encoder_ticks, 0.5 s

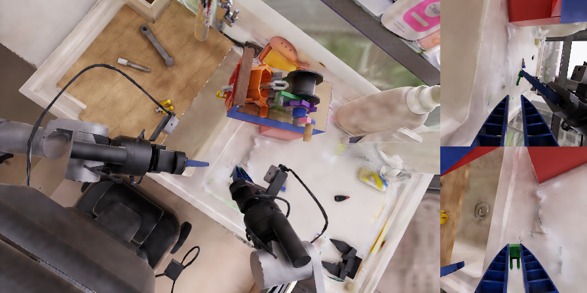R joints 6 -72 6 -133 -70 49 -57, 329 -208 58, 44 45 -77, 18 -89 -42, 15. L joints -14 30 -49 -131 21 44 -1, 283 -113 80, 43 -81 -41, 19 -36 91, 17. Camera 249 -71 743, 15 -8 -98, 56 -81 15
2112,1224,2112,531,1255,2607,1397,15,1892,2391,1492,556,2285,2554,2036,17

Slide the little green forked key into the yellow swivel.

2112,1224,2112,531,1255,2607,1397,0,1828,2345,1422,641,2211,2521,2120,16
